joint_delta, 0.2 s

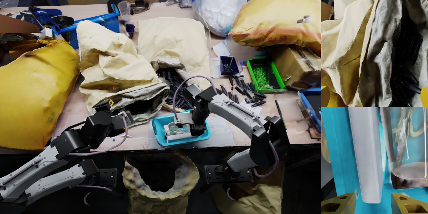R joints 34 83 62 -70 -10 -57, 180 -153 115, -12 15 -98, 99 3 -11, 31. L joints -55 41 45 -40 -31 37, 208 170 246, 83 -26 -50, -56 -39 -73, 84. Camera -163 -10 926, 50 0 -87, -3 -100 -2

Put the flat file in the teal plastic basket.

R417442461496508483499 L500500500500500500499
